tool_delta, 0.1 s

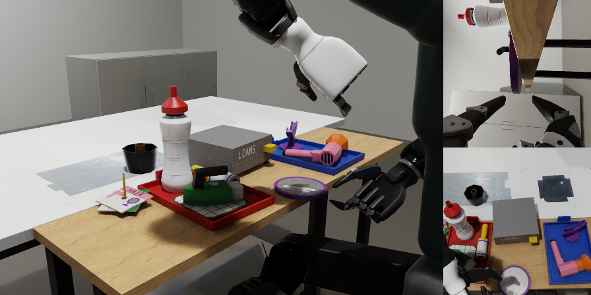R 234 350 812, -96 -10 -27, -10 100 -3, 29, tips 20 71 204, 17 119 202, 3 69 135, -20 76 137, -43 84 138. L 198 151 766, 27 74 62, 67 32 -67, 60, tips 4 74 186, 9 155 181, 20 97 133, 42 104 129, 65 111 125. Camera 349, 0 29 96, 100 0 0

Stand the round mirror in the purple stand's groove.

R503498515501500500507t500501500i500499500l500500500 L500500500500500500502t500501500i500499500l500500500
